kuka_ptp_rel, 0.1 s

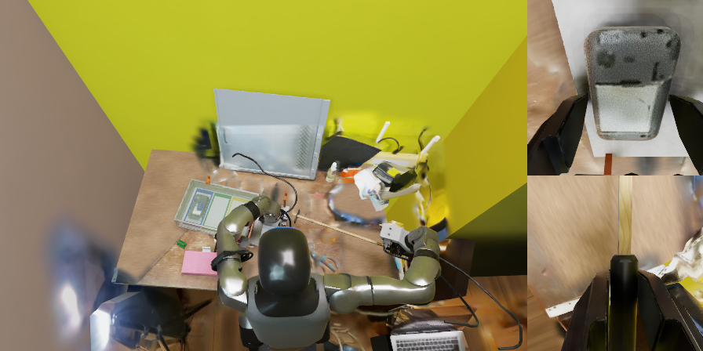R joints 29 -98 -7 19 37 -12 65, 160 -373 111, 10 23 -97, 90 -44 -1, 18. L joints -90 23 -94 39 37 -53 -44, 294 18 22, 7 -3 -100, 32 95 0, 66. Camera -143 41 1156, 50 1 -87, -3 -100 -2

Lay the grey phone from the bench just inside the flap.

R: GRIP(0.0)
L: PTP_REL {A1 -0.29, A2 0.26, A3 0.14, A4 -0.44, A5 -0.43, A6 -0.01, A7 -0.45}
L: GRIP(66.8)
